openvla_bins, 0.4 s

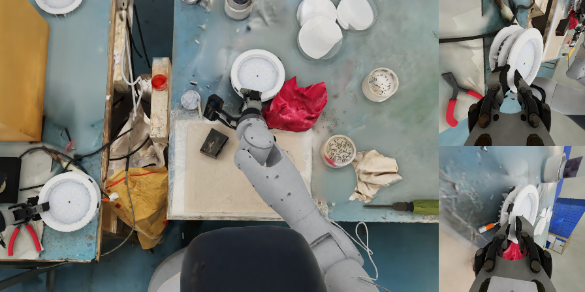R 84 -152 1224, -1 -65 76, 25 -74 -63, 9. L -464 160 1135, 63 -19 75, 72 -23 -66, 7. Camera 1219, 0 -18 -98

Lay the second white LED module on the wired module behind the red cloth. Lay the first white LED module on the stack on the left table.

128 128 128 129 127 128 41 128 128 128 127 128 128 34
